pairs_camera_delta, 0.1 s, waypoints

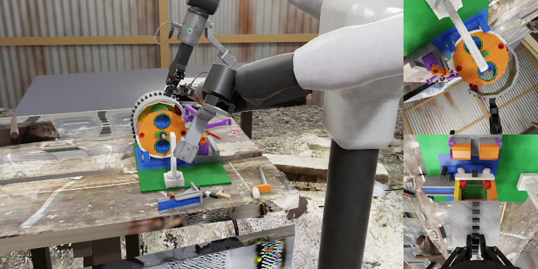R -89 -115 1217, -39 88 27, 20 37 -91, 11. L -15 -92 1115, -20 -5 98, -90 -39 -21, 57. Camera 531, 0 -93 -36

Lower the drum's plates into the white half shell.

R: position x=-1 y=+0 z=+1 rotation rx=-0.1 ry=+0.3 rz=+0.0 grip=-11 | L: position x=-1 y=+0 z=+1 rotation rx=+0.0 ry=+0.0 rz=+0.0 grip=-1
